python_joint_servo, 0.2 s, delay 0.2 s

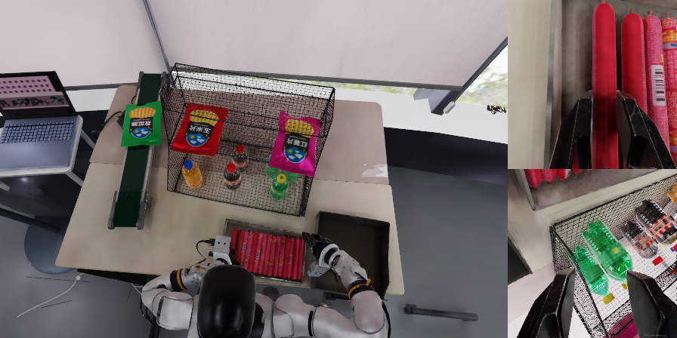R joints -44 -124 73 -28 -50 -12 -23, 245 -217 131, 67 47 -58, -6 81 59, 36. L joints -19 37 -51 -43 -87 24 80, 209 36 17, 62 -20 -76, -11 -98 18, 15. Camera -10 -43 1113, 44 1 -90, 5 -100 1
right.servo_j([-0.772, -2.160, 1.267, -0.482, -0.880, -0.210, -0.408])
right.gripper.move(0.036)
left.servo_j([-0.336, 0.649, -0.898, -0.745, -1.523, 0.416, 1.391])
left.gripper.move(0.015)

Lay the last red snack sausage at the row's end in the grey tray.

left.servo_j([-0.331, 0.650, -0.897, -0.741, -1.522, 0.416, 1.389])
left.gripper.move(0.007)
